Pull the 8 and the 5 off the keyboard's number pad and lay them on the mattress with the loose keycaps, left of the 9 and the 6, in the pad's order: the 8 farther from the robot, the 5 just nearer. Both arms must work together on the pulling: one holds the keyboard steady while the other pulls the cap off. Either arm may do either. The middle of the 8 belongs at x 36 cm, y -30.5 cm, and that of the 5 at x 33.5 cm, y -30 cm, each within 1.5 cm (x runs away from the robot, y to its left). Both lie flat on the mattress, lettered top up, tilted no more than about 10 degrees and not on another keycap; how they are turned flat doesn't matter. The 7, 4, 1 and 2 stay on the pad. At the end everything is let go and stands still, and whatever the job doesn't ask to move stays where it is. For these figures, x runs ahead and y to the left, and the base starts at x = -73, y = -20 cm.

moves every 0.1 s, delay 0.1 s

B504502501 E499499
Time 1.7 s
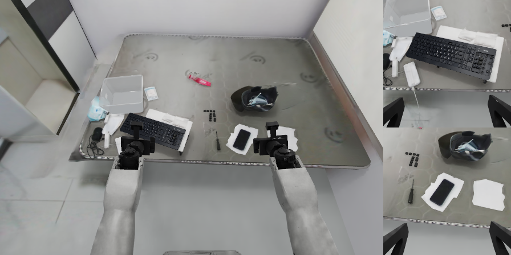C556 R583683361508562578599485502090e577650210 L443682358493563577599510501089e452650208 E500555

B509505500
R501498501 L499502500 B513507500
R501498501 B516509500
B517509500
B517509500
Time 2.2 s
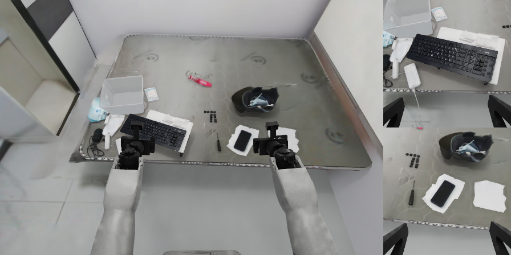C556 R583683361508562578599485502090e578650209 L443682358493563577599510501089e452650208 E500555

B517509500
B517509500
B518510500
B518510500
B518510500
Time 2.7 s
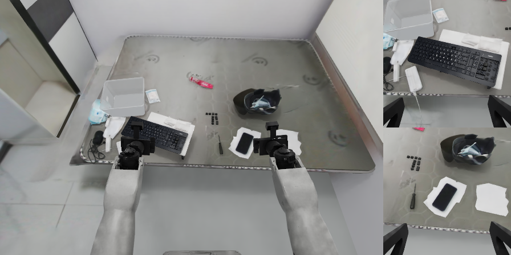C556 R583683361508562578599485502090e578650209 L443682358493563577599510501089e452650208 E500555

B518510500
B517509500
B517509500
B517509500
B517510500
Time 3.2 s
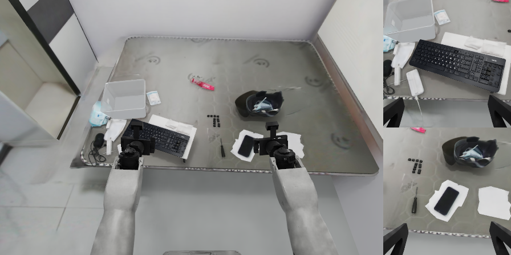C556 R583683361508562578599485502090e578650209 L443683358493563577599510501089e452650208 E500555

B517510500
B518510500
B518510500
B518509500
B517509500
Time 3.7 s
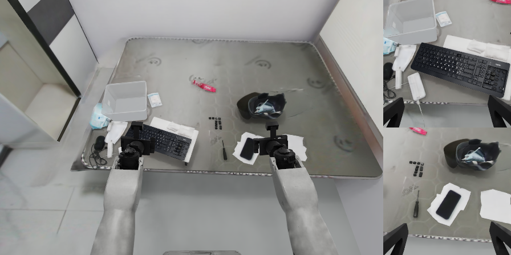C556 R583683361508562578599485502090e578650209 L443683358493563577599510501089e452650207 E500555

B517509500
B517510500
B517510500
B518510500
B518510500
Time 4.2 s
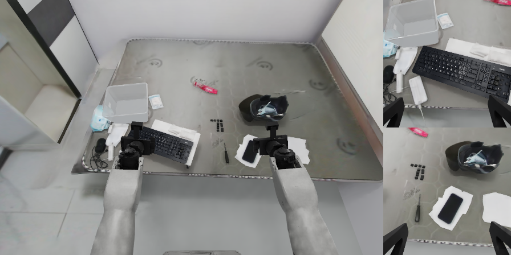C556 R583683361508562578599485502090e578650209 L443683358493563577599510501089e452650208 E500555

B518509500
B517509500
B517509500
B517509500
B517510500
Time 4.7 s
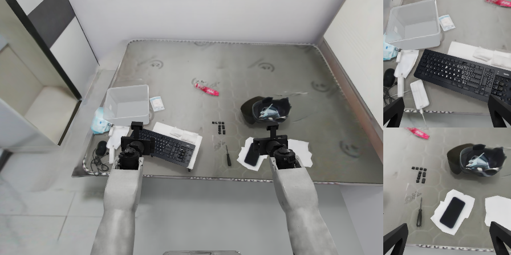C556 R583683361508562578599485502090e578650209 L443683358493563577599510501089e452650208 E500555

B517510500
B517510500
B518510500
B518509500
B518509500
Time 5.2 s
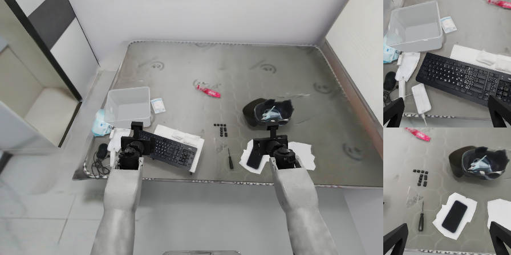C556 R583683361508562578599485502090e578650209 L443683358493563577599510501089e452650208 E500555

B517509500
B517510500
B517510500
B517510500
B518510500
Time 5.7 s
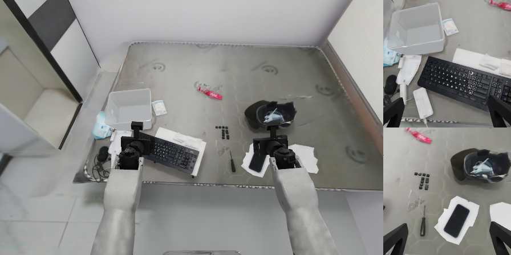C556 R583683361508562578599485502090e578650209 L443683358493563577599510501089e452650208 E500555

B518509500
B518509500
B517509500
B517510500
B517510500
